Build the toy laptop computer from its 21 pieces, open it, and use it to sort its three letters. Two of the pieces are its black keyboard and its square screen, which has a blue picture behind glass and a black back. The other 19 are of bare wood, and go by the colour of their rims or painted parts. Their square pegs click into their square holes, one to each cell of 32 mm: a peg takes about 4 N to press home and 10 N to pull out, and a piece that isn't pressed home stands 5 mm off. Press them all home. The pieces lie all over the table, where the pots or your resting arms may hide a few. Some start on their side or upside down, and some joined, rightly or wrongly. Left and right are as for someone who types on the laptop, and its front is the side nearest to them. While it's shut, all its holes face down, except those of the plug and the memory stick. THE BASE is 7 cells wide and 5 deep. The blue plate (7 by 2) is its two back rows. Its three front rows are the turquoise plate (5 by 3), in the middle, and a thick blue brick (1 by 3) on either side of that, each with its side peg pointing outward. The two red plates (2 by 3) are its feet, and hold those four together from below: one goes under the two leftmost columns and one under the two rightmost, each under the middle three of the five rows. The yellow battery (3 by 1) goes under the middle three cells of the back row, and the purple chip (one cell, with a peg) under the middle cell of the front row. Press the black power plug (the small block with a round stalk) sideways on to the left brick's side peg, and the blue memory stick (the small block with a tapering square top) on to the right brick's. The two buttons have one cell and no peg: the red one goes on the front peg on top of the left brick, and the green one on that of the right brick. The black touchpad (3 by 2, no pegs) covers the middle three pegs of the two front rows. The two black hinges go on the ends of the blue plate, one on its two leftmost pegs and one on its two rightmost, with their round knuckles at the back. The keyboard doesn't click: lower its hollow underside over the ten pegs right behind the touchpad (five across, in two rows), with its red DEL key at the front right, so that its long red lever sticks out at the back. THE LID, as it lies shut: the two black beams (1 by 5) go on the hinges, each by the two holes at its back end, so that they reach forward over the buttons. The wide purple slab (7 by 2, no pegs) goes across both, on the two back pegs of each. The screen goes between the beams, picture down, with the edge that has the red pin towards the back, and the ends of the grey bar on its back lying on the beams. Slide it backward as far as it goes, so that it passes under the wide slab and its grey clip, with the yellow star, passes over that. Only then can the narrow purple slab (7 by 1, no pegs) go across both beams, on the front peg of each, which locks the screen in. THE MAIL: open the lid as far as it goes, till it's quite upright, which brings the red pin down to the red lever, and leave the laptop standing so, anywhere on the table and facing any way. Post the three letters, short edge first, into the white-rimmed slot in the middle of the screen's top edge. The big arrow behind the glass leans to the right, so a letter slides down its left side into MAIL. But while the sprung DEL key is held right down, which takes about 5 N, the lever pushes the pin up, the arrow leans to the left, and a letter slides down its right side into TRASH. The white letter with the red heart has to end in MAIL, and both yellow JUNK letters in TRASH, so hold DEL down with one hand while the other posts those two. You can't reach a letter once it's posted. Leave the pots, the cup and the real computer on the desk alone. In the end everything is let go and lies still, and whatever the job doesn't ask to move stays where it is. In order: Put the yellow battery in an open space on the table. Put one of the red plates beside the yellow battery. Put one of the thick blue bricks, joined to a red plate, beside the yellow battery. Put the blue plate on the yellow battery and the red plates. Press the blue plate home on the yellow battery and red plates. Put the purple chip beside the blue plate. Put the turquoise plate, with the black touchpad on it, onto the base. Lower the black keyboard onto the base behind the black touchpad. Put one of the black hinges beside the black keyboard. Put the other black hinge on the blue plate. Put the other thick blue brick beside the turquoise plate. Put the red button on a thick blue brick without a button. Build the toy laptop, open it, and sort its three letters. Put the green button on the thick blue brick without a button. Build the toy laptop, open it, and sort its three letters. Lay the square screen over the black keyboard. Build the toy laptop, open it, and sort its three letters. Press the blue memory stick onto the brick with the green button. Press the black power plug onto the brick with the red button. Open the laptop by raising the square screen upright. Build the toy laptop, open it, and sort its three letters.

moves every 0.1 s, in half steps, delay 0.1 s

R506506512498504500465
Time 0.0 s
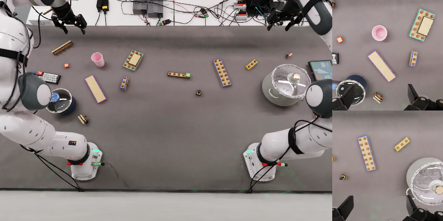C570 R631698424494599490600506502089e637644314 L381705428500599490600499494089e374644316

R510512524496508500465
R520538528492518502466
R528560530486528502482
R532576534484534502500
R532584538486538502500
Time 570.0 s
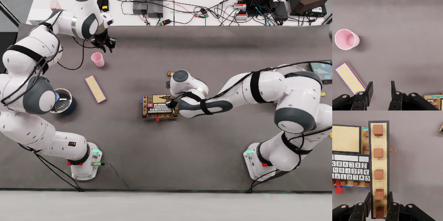C570 R511779352500600495600500509032e603651311 L411741429500600500600500499034e379644316

R494532502508508496490
R496528504506506496490
R492526508508504498490
R490524510508502500490
R492520510508500500490
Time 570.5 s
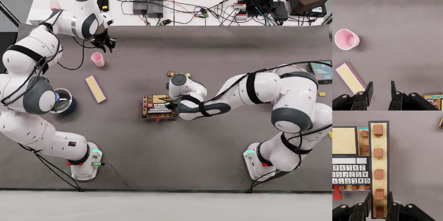C570 R510782352500600497600500503032e601652311 L411741429500600500600500499034e379644316

R494518508506498500490
R494514508506498498490
R496514506506498498490
R496512506506498498490
R496512506504498498490
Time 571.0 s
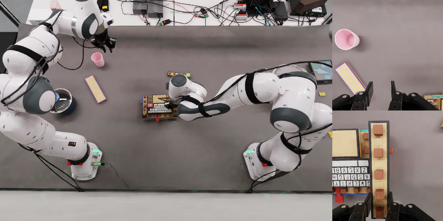C570 R509783352499600498600501502032e601652312 L411741429500600500600500499034e379644316

R498514506504496498490
R498514506504496498490
R498514504504496498490
R498514504504496496490
R500514504504496496490
R500514504504496496490
R500512504504496496490
R500512504504496496490
R500512504
R500512504
R498516508
R496520510
R494518508
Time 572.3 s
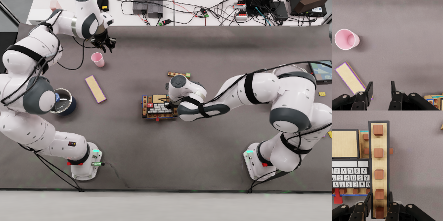C570 R509784352500600499600500503032e600653312 L411741429500600500600500499034e379644316

R492514510
R490512508
R490510508
R490508506
R490508506
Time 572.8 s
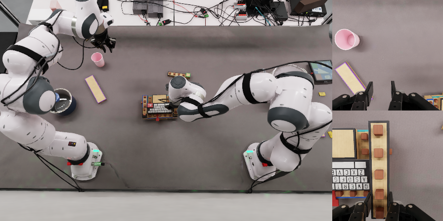C570 R510786353501600499600499504032e599653312 L411741429500600500600500499034e379644316

R490508506
R490510506
R490510506
R490510506
R490510506
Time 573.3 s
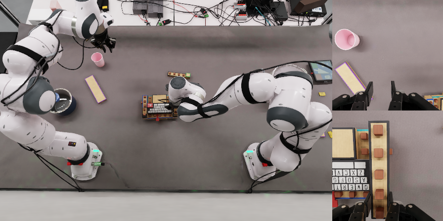C570 R509787353501600499600499504032e599654313 L411741429500600500600500499034e379644316

R490510508
R490510508
R490510508
R490512506
R490514506
R490514508502500502490
R488514508
R490514508
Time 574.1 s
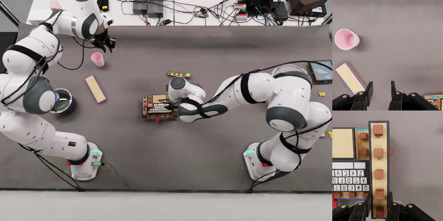C570 R509788353500600500600500504032e598654313 L411741429500600500600500499034e379644316

R490514506
R492514506
R492514506
R492514506
R492514506
R492514506
R492512506
R496510502
R496502502
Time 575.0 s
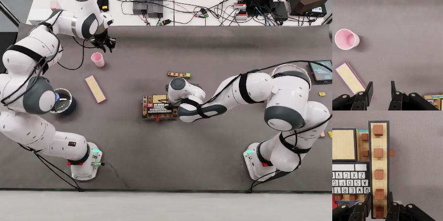C570 R508790353500600500600500504032e597655314 L411741428500600500600500499034e379644316

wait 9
R506518496498500496490
R512536492496500494490
R512550492496500494490
R512562492
R500500500500500500490
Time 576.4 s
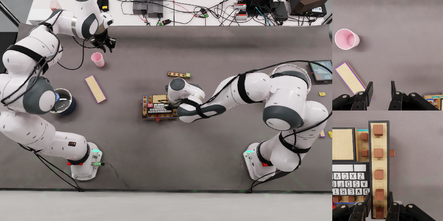C570 R508791353500600500600500504032e597655314 L411741428500600500600500499034e379644316

hold
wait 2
R500500500500500500514
R500500500500500500513
R500500500500500500513
R500500500500500500508
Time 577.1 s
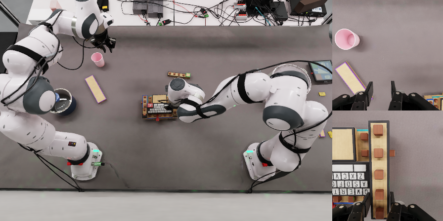C570 R509791353500600500600500504045e597656314 L411741428500600500600500499034e379644316

hold
R500492500
R500490502
R500492500
R502492500
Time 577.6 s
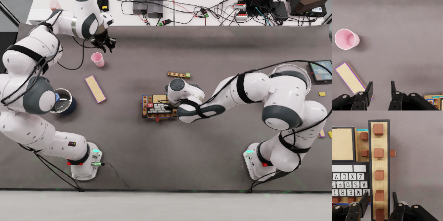C570 R508792353500600500600500504045e596656314 L411741428500600500600500499034e379644316

R502494500
R502494500
R496466506502500504500 L514486508502498498518
R488436514506500506500 L528472518504496498518
R488436512506500506500 L528470518504496496517
R502426514504504504508 L550478512500488494500
R514422514502508502508 L566490502494482492500
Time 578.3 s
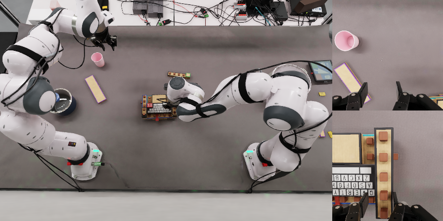C570 R505787356497600502600503503045e598655314 L414737430501600502600499502052e380644316

R530430520498516500507 L588504496490472488500
R544442524494524498500 L604514496490466486500
R544458518492524496500 L588516500492472486500
R544470524492530500500 L588518502492470486500
R540476528490536502500 L590518504492468484500
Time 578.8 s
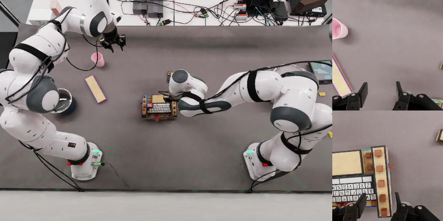C570 R509778362497600505600504492053e602652312 L428740428506600498598495520052e382646319

R536478522490534502500 L578514506494472486500
R536478528490536504500 L586518508494470486500
R534478532490538506500 L594522510494468484500
R528478526492534506500 L586520512496470486500
R528478530492536506500 L590524514494470486500
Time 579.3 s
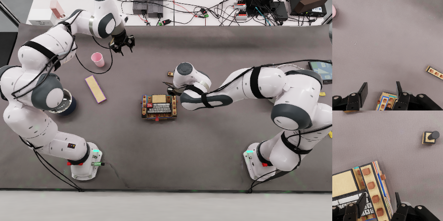C570 R514778371496600504595505470053e604652313 L442744426512599494591491540052e385648324

R524478534492540508500 L594526514494468484500
R520480528492536508500 L586522514496470484500
R520482534492536510500 L590526514494470484500
R520484538492538510500 L594528514494468484500
R518486532492534510500 L584524514494470486500
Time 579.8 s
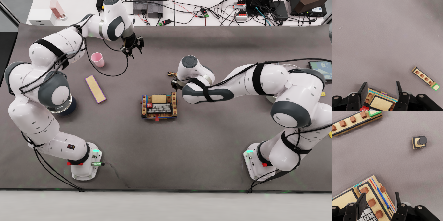C570 R518776379494600504586507449053e605652315 L456749426519598492582489557052e388651328

R518488536492536510500 L590528514494470486500
R516490540492540512500 L594532514492468486500
R512492536492536512500 L586528514492470486500
R514494540492536512500 L590532514492470486500
R512496542492538510500 L594536514492468484500
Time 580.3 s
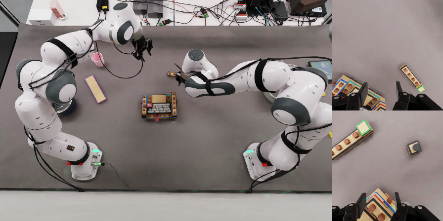C570 R522775388490599504572510432053e606652317 L470755426525596491569489572052e393655333

R510498540492534510500 L586532514492470486500
R508502542490536510500 L588536514490470486500
R508504546490538512500 L590540514490468484500
R508504542490536512500 L584536516492472486500
R510506546490536512500 L586542516490470486500
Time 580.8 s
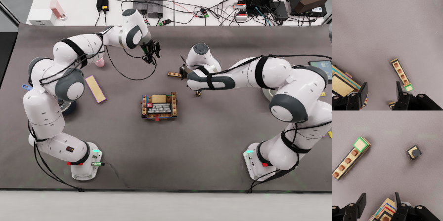C570 R525776397487599504555511417053e606653319 L484763425532594490554491584052e398661338

R510506546490538512500 L588546514490470486500
R508504542490536512500 L584544516490470486500
R508506544490536512500 L584550514490472486500
R508508544490536512500 L582556514488472486500
R506508544490534512500 L580556514488472486500
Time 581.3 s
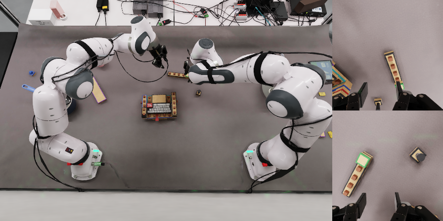C570 R529778405484599504535510407053e606655323 L497773424538592488539496592052e403668343

R508512546490536512500 L578564514488472486500
R508516548490536512500 L576568514488472488500
R508516546490536510500 L570566514490474488500
R512528546488538510500 L568560516492476488500
R512534542486538510500 L562552518496478488500
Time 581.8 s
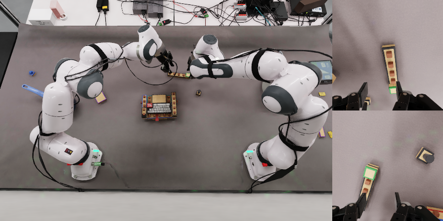C570 R532781414482598505513507401053e605658327 L508787424544589487524502597052e409678348

R510536536486534510500 L552538520498480490500
R506536530488530510500 L542522520500486490500
R500530524490526510500 L534508520502490492500
R496524520492522510500 L528500520504492492500
R494518514494518510500 L524496518504492492500
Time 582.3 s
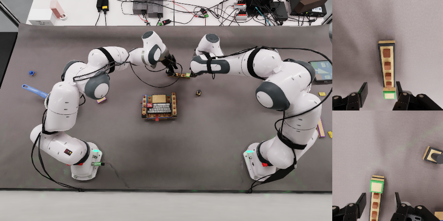C570 R536788420481598503495502400053e603662332 L513793424547588489518503598052e413684350

R494514512494516510500 L522496516504492492500
R494506508494512510500 L518496514502494494500
R492504510496510510500 L518496512502494494500
R490502512496512510500 L518496512504496494500
R488504512498512510500 L518496512504496494500
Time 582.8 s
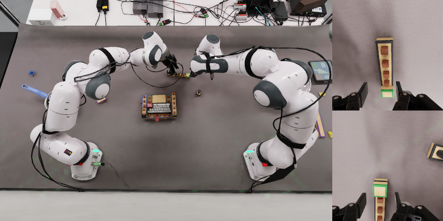C570 R536791422479598504489501401053e602664334 L515793425547587490517502598052e413684350

R488502510498510510500 L516496512504496494500
R488500506498506510500 L514496512502496494500
R488496504496504510500 L512496512502496494500
R488494502496504508500 L512496514502496494500
R490494500496502508500 L512496514502496494500
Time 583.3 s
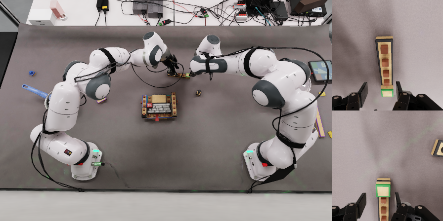C570 R535792423478597505486502401053e602665335 L515793424547587490517502598052e413684350

R490494498496502508500 L512496514502496494500
R492496498496502508500 L512496512502496494500
R492496498496502508500 L512496512502496494500
R492496498496502508500 L510498510
R492496498496502508500 L510498510
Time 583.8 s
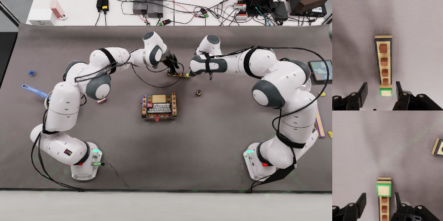C570 R535792424478597505486502401053e602665335 L516793425548587490516502599052e413685350

R490494498496502508500 L508498508
R492496498496500506500 L508498506
R494496498 L506498504
R494498496 L506498504
R494498496 L506496504
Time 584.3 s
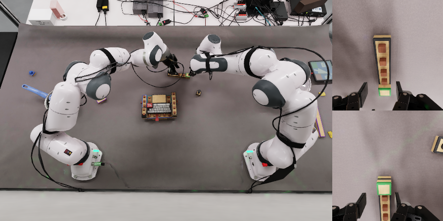C570 R535792424476597505484501401053e602665335 L516793426549587491515502599052e414685350

R494498496 L506498504
R496498496 L506498504
R496498496 L506498504
R496498496 L506498504
R496498496 L506498504
R496498496 L506498504
R496498496 L504498502
R498498496
R498500496
R500500496
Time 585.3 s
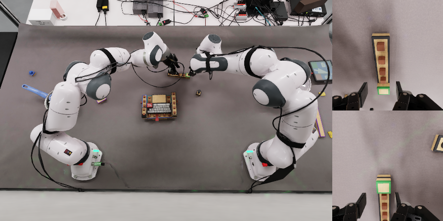C570 R534791424475597504485500401053e602665335 L517793426550586491515501599052e414685350

hold
hold
hold
hold
hold
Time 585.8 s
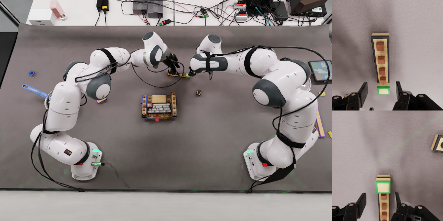C570 R534791423475597504485500401053e602665335 L517793426550586492516501599052e414685350

hold
hold
hold
R502516496 L504514500
R504534492498500498500 L510526500
R504542492 L516534498
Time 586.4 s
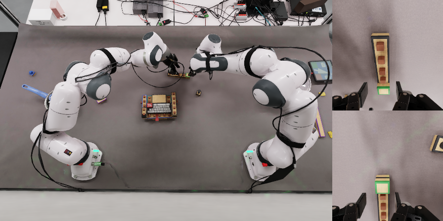C570 R534792423475597503485499401053e602666336 L517793426550586491516501599052e414686350

R502544496 L522536498
R496538502 L524536500
R492532510 L524532500
R488526512506502502500 L522530502
R488524514506502502500 L522528502
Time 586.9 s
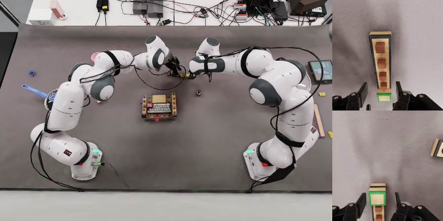C570 R535800421476597500485497401053e600668338 L521800425550586491516501599052e417691351

R490520512506502502500 L520526504
R490514512506502502500 L518524504
R492510512506502502500 L512520506
R494504510506500502500 L510518506
R494502510506500502500 L508516506
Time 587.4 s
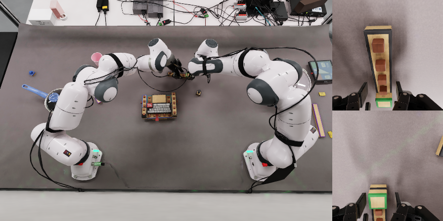C570 R533802422476597501485497401053e599670339 L524804424551586491517501599052e419695352

R494502510506500502500 L506514504
R496502510506502502500 L506512504
R496502508506502502500 L506512502
R498502508506502502500 L504508504
R498502508 L502506504
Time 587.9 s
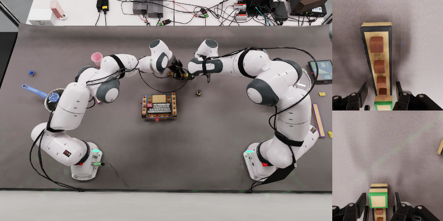C570 R533802422475597501485498401053e599670339 L526806424551585491517501599052e420697352

R498502506 L500504504
R498502506 L498502506
R498502506 L496502506
R498502506 L496502506
R498502506 L494502506500496504500
R498502506 L496502504
R500504504 L496502504
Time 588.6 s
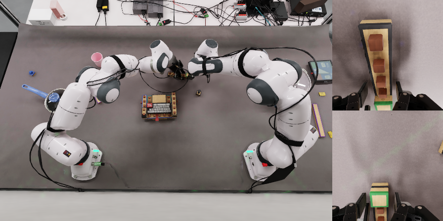C570 R533802423475597503485499401053e599671339 L527806424551585491517500599052e420698352

L496502504
R504502498 L496502504
R504500496 L494502504
R502498496 L496502504
R502498496
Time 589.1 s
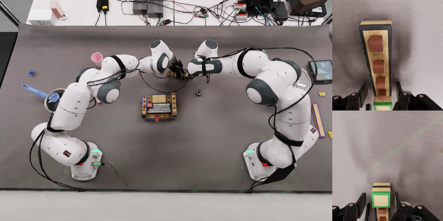C570 R532803424475597504484500401052e599671340 L526807424551586491516501599052e420698351

R504498496
R504498496
R504498496
R504498496
R504498496
R504498496
